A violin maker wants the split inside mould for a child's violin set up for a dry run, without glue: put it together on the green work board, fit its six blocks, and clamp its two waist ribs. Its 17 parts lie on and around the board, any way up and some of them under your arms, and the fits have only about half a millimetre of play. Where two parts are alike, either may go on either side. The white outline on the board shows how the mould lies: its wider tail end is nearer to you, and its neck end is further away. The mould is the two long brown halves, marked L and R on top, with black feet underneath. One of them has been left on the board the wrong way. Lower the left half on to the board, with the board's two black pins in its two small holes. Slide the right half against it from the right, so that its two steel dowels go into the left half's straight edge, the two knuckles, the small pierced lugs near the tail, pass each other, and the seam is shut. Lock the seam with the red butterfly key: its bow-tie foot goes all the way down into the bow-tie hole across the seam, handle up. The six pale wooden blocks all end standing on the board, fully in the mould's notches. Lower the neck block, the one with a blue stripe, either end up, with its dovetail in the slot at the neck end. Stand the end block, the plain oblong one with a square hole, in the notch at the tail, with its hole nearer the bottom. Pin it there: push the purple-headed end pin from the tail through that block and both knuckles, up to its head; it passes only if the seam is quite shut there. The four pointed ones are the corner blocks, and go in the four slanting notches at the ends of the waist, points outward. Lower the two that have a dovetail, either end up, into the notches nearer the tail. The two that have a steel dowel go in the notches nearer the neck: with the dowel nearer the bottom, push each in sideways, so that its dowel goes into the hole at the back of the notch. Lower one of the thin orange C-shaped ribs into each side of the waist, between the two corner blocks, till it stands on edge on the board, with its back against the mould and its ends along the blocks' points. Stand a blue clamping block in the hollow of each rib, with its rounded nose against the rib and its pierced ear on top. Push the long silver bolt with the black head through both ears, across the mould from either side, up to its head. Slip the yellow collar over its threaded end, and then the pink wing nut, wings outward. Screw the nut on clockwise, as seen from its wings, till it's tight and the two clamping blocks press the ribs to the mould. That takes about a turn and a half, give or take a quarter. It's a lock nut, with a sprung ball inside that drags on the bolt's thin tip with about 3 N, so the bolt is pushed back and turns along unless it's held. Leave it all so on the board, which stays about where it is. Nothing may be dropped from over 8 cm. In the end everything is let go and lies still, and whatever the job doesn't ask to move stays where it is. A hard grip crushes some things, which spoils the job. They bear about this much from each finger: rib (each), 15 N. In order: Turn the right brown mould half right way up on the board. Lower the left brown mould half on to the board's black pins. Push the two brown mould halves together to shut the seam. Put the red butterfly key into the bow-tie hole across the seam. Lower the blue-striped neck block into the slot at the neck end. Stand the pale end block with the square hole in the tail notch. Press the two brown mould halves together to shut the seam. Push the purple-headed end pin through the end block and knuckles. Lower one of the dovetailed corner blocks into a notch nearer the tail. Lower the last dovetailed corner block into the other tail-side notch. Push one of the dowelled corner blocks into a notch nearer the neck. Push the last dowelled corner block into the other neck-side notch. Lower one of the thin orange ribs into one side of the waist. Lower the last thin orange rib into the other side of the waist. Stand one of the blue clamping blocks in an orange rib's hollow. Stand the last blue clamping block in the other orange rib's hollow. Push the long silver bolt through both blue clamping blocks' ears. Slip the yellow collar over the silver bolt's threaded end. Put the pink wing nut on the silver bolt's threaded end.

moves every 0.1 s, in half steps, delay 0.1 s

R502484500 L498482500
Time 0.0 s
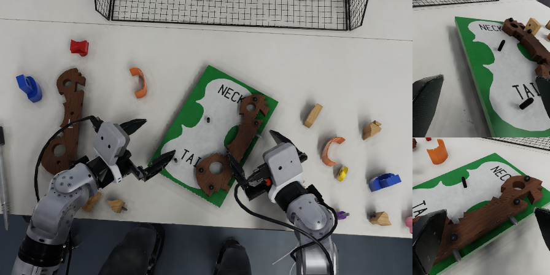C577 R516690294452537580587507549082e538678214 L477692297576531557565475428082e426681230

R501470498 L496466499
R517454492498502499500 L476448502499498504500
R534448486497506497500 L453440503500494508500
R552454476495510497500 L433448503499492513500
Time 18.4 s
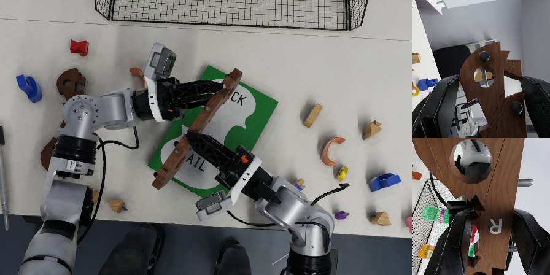C577 R490660291420500560485403481035e534678225 L505657307598482513484403482058e443666265

L500496500
L500496500
hold
L483502498
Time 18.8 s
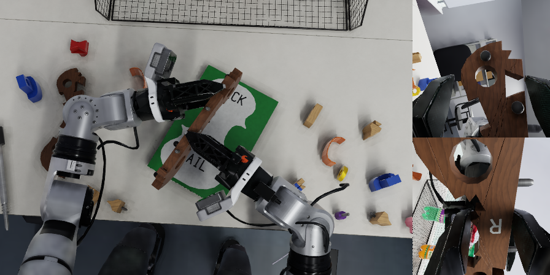C577 R490660291420500560485403481035e534678225 L505657307598482513484403482063e443666265

L466504496
L452506495
L449504493
R505512503491502486490 L443504495509496510500
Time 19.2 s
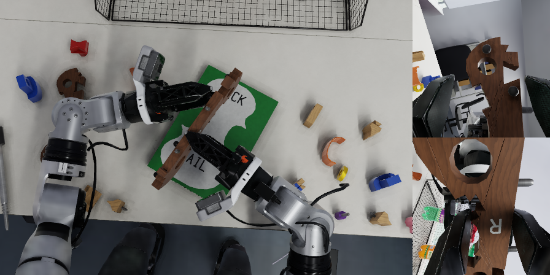C577 R490660291420500560485403481035e535677226 L498658306597482513484403482063e438667264

R511522504480502474490 L439504496516492523500
R515526503472502469490 L434500497524490531500
R513526501470502470490 L434500497526488533500
R513528503468504470490 L432502499526488533500
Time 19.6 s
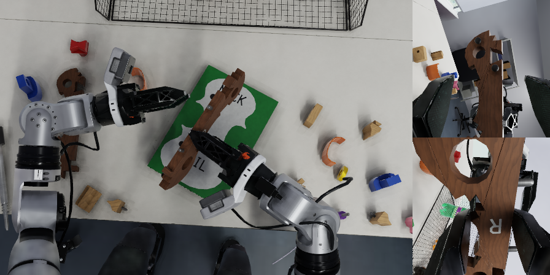C577 R492664292423520560470405492035e538675227 L488660306598494517499404472063e432667262

R515528503468504468490 L432502499524488533500
R517530502468504468490 L430502500525488535500
R517530502468504468490 L430508500525486535500
R517530502468504468490 L429508502525486535500
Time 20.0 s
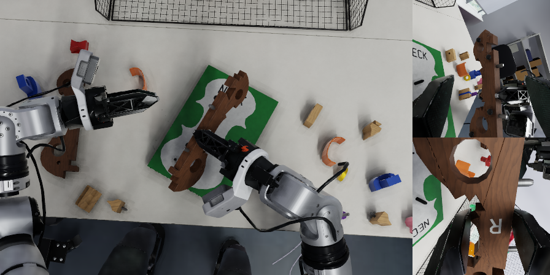C577 R495669292431548554449415511035e542670232 L475661305596513525523412458063e422664258

R521532503468506466490 L429506502527486535500
R521534503468506466490 L427506505527486537500
R524534505468506466490 L425506505527486537500
R524534505468506466490 L424504507527484535500e450462460
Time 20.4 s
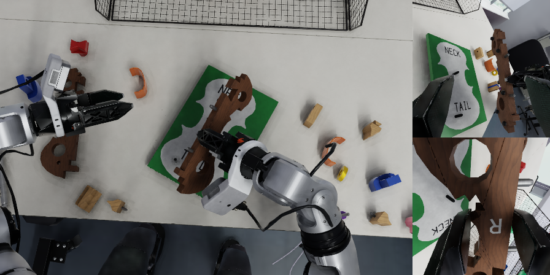C577 R497675293444570545433430526035e543664238 L464662304590528533543426448063e414660253

R526532504467508465490e508450535 L422502508527484535500e453462456
R526532504467508465490e506446536 L426500507529484534500
R527534502465508465490 L428498507529486534500
R521536501466508467490 L422494510531484536500
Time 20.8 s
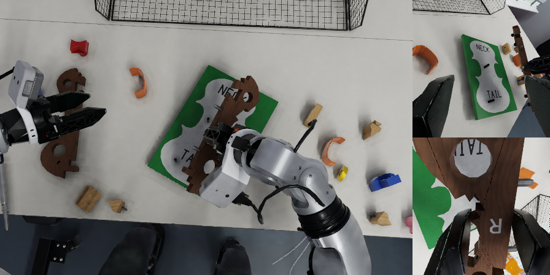C577 R500679293460586533422449536035e543657244 L453664304582539543558441444063e408655246

R526532504468508466490 L421492512531484538500
R526530506470508466490e478454536 L418494511531484538500
R528528506470508466490e475450535 L416492511531484538500
R525530502470508466490 L421490512531484536500
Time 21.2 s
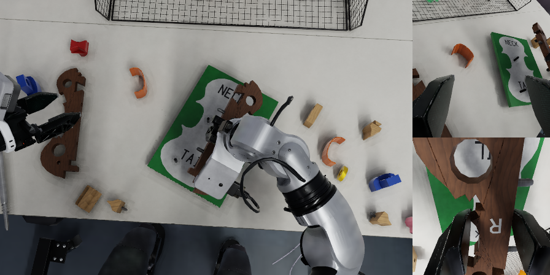C577 R503685294482597515414477546035e538651251 L440666303568548556573465441063e404653239

R521530501473508471490 L431488512528486532500
R517524504478506476490 L441488510525488527500
R516512507489506486490 L457490508517490519500
R510514506494504493490 L463492509514492515500
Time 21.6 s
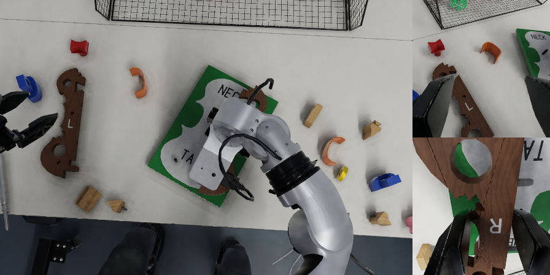C577 R505690293497600501413497550035e533646255 L432666304558549565580484442063e402652234

R506514509 L464494506511492514500
R502514510e491482506 L462498505509490514500
R503514512501502496490e492478508 L464496504509492514500
R504514507 L466496506509492514500
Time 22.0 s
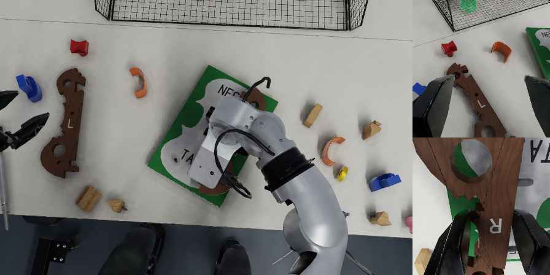C577 R505693294498600500413498549035e531645256 L428665304554549569582491443063e402652232

R502514508 L466496506509492514500
R502510510 L466498504508492515500
R502506510 L470496505507492511500
R506502509e493486506 L476496503504494507500
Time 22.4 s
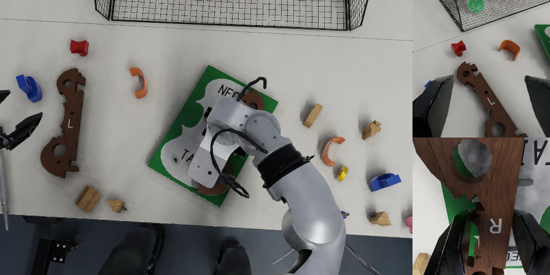C577 R504695294498600499413499550035e530644257 L426666304550549571583496444063e402652231

R508498508e495484505 L482496504503494505500
R506494507 L482498504501494506500
R504494507 L482498504501494506500
R505490511 L482498502501496506500
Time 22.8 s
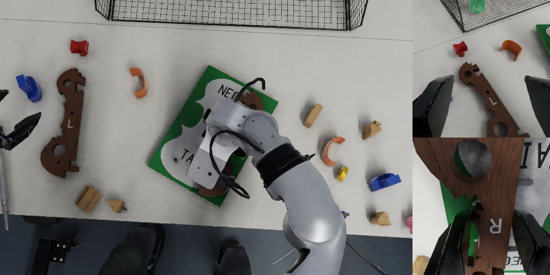C577 R504697293499600498413500549035e530643257 L426665304550549572583498444063e402653230

R505490511 L484498502501496504500
R504494507 L490498502
R501498504 L496498501
hold
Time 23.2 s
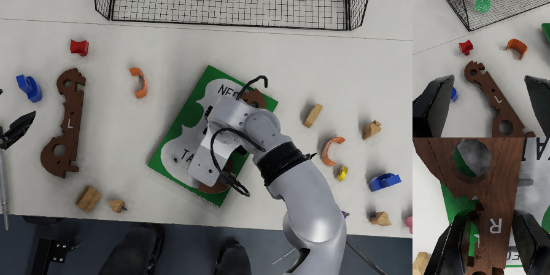C577 R505696295499600499414499551035e530642257 L423665305547549573584499446063e402652230

hold
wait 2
R500506498
R500512500500502498490
R500516500
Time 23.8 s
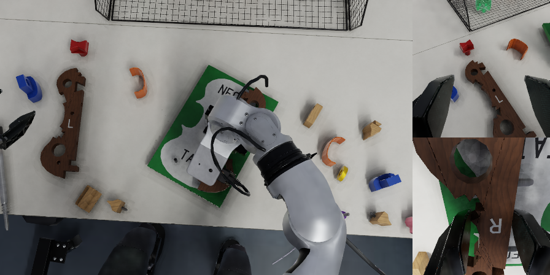C577 R505696295498600500414498551035e530642257 L423665305547549573584499446063e402652230

R504518499
R505516497
R505516497
R503514495e499494502
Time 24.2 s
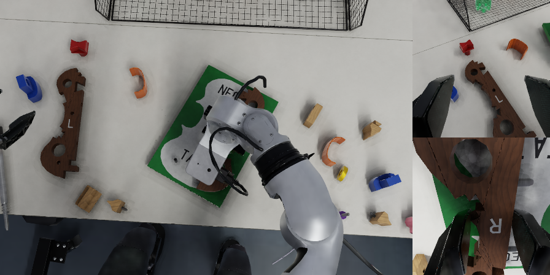C577 R505697295499600500414499551035e529643257 L423665305547549573584499446063e402652230

R503514495e499492502
R503510495
R503508495
R503506497
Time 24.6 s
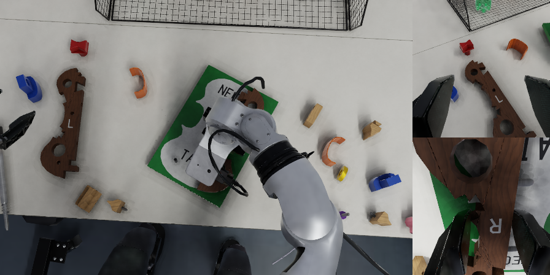C577 R505698295500600500414499551035e529642258 L423665305547549573584499446063e402652230

R503504497
R500500500
hold
hold
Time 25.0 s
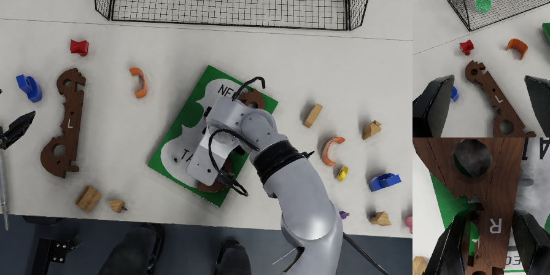C577 R505698295499600500414499552035e528642258 L423665305547549573584499446063e402652230

hold
hold
R500500498500498500514
R500500498500498500509
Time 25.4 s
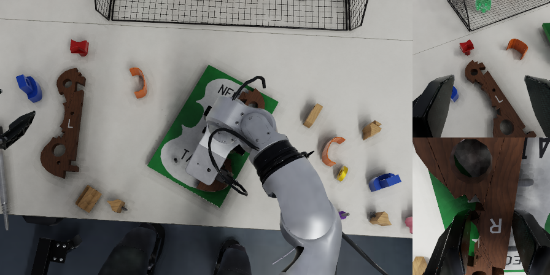C577 R505698296500600500415500552036e528642258 L423665305547549573584499446063e402652230

R500500500500498500506
hold
hold
hold
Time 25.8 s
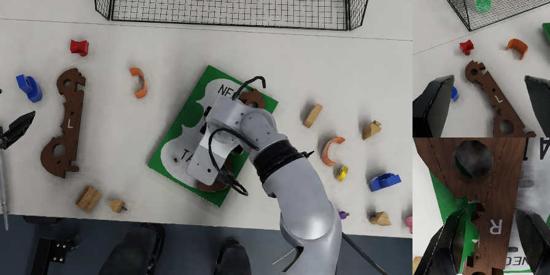C577 R505698295499600500414500551044e528641258 L423665305547549573584499446063e402653230

R500482500 L508520498494488501490
R500466500 L513542495489478505490
R503452497501506504500 L524560488484470504494
R507448494502512510500 L527568483480470503500
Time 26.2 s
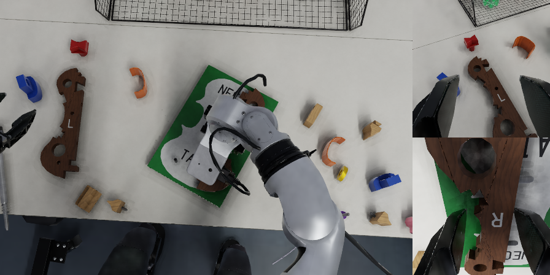C577 R505695295500600500414500551044e530640257 L424669305539552576589500454054e403655230

R518458490504524518516 L527570483480468503500
R522468487505532521516e557474472 L527572483479468505500
R524478486506536525510e558478466 L528574481479470505500
R525486482504538526500 L530574479477470505500
